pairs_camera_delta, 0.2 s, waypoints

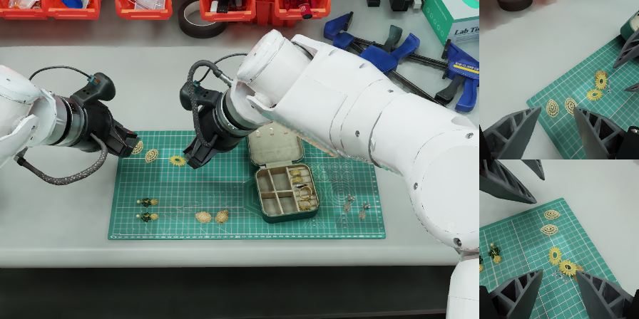R -71 -17 984, -46 30 83, 45 -73 51, 36. L -190 -41 978, 39 7 92, 77 53 -37, 36. Camera 850, 0 -57 -82

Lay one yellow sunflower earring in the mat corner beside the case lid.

R: position x=-14 y=-1 z=+6 rotation rx=+0.0 ry=-1.5 rz=-0.9 grip=+1 | L: position x=+0 y=+0 z=+0 rotation rx=+0.1 ry=+0.0 rz=+0.0 grip=+1
